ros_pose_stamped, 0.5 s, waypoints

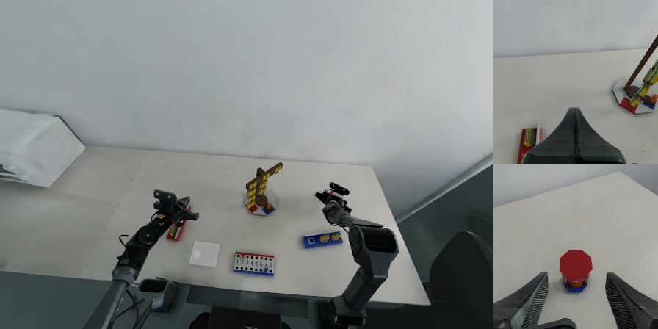R 465 -377 80, 71 -36 -60, -45 -89 0, 61. L 281 261 257, 85 -20 -48, -20 -98 6, 1. Camera -56 18 917, 63 4 -78, 10 -100 2
right_pose: {position: {x: 0.4645, y: -0.3766, z: 0.0805}, orientation: {x: 0.869, y: -0.209, z: 0.437, w: 0.105}}
right_gripper: {position: 0.0606}
left_pose: {position: {x: 0.2809, y: 0.2608, z: 0.2573}, orientation: {x: 0.857, y: -0.072, z: 0.505, w: 0.076}}
left_gripper: {position: 0.0008}

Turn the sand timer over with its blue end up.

right_pose: {position: {x: 0.4920, y: -0.3909, z: 0.0589}, orientation: {x: 0.869, y: -0.195, z: 0.444, w: 0.103}}
right_gripper: {position: 0.0618}
left_pose: {position: {x: 0.2806, y: 0.2606, z: 0.2570}, orientation: {x: 0.857, y: -0.072, z: 0.505, w: 0.076}}
left_gripper: {position: 0.0019}
